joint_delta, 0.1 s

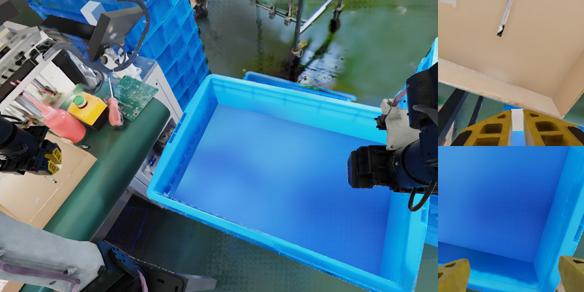R joints 11 87 60 -49 0 0, 303 -171 277, 24 4 -97, 20 -98 0, 69. L joints 57 99 72 -63 0 -46, 165 487 265, 0 0 -100, 97 23 0, 8. Camera 80 -20 744, 40 28 -87, 30 -94 -16

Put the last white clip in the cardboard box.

R500500500500500500501 L601607656448502618496
